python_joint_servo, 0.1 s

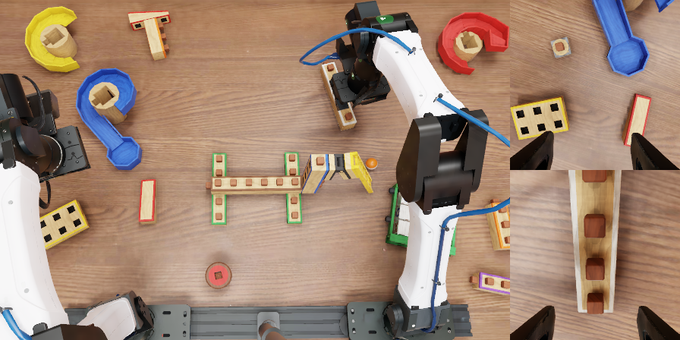R joints 9 133 113 -72 -1 -6, 446 -183 75, -2 0 -100, 25 -97 -1, 52. L joints 20 77 74 -68 2 2, 273 346 222, 31 8 -95, 30 -95 2, 49. Camera 26 42 910, 31 -2 -95, -1 -100 2
right.servo_j([0.155, 2.323, 1.979, -1.251, -0.009, -0.101])
right.gripper.move(0.052)
left.servo_j([0.350, 1.351, 1.287, -1.184, 0.027, 0.039])
left.gripper.move(0.049)

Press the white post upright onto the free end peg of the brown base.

right.servo_j([0.157, 2.321, 1.972, -1.246, -0.007, -0.103])
right.gripper.move(0.053)
left.gripper.move(0.050)
